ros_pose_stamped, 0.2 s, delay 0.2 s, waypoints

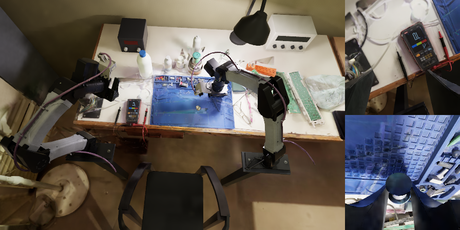R 350 -213 32, 9 -1 -100, 97 22 8, 31. L 224 324 212, 61 -28 -74, -42 -91 0, 75. Camera -238 25 984, 42 2 -91, 6 -100 1
right_pose: {position: {x: 0.3499, y: -0.2128, z: 0.0325}, orientation: {x: 0.625, y: 0.780, z: 0.023, w: 0.036}}
right_gripper: {position: 0.0315}
left_pose: {position: {x: 0.2237, y: 0.3245, z: 0.2117}, orientation: {x: 0.911, y: -0.203, z: 0.351, w: 0.078}}
left_gripper: {position: 0.0749}

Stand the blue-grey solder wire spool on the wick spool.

right_pose: {position: {x: 0.3596, y: -0.2060, z: 0.1119}, orientation: {x: 0.658, y: 0.743, z: 0.117, w: 0.030}}
right_gripper: {position: 0.0109}
left_pose: {position: {x: 0.2234, y: 0.3240, z: 0.2116}, orientation: {x: 0.909, y: -0.200, z: 0.356, w: 0.077}}
left_gripper: {position: 0.0748}
